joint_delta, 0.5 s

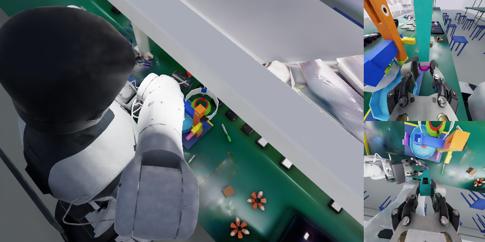R joints 94 -82 -48 -131 106 27 33, 250 -58 332, 18 11 -98, 20 -98 -7, 26. L joints 8 -49 43 -115 34 12 35, 247 -47 176, 17 -98 -10, -99 -17 0, 27. Camera 54 -318 1131, 24 25 -94, 71 -70 0

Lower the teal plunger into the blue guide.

R514506503507494509523474 L499500499499500500500473
